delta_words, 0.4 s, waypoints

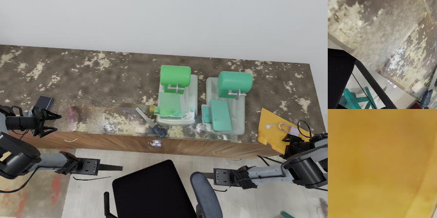R 631 935 114, -5 99 11, -33 9 -94, 83. L -511 799 217, 60 77 22, 46 -55 69, 70. Camera 950, 0 94 34, 100 0 0

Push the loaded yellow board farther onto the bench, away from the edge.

R right 13 down 7 near 6 tipnear 3 cw 2 tipright 3 open 1 L right 0 tipaway 0 close 1
